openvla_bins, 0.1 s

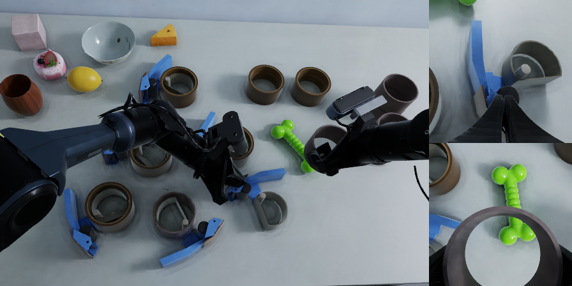R 220 9 652, -31 7 95, 86 -40 31, 82. L 46 73 687, 65 47 59, 13 70 -70, 2. Camera 704, 9 -46 -88

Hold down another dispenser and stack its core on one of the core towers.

143 116 134 126 136 142 182 128 128 128 128 128 128 4
